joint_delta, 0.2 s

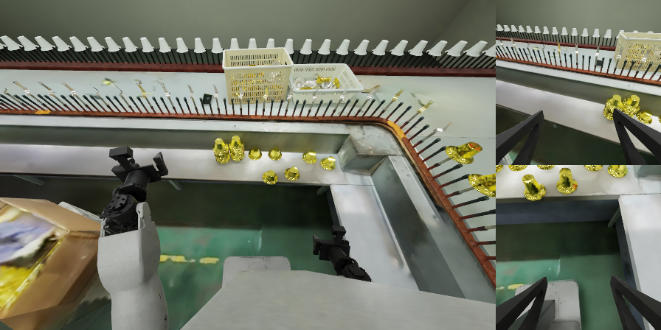R joints 54 -2 -4 131 -8 -37 -4, 239 -260 222, 64 -5 -76, -8 -100 0, 81. L joints -21 7 23 -137 16 44 -3, 458 409 509, 94 23 -26, 24 -97 0, 90. Torso joints -156. Base. Head 0 58. Camera 160 61 944, 53 0 -85, 0 -100 0

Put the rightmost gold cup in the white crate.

R500500500500500500500499 L500500500500500500500499 B510500500
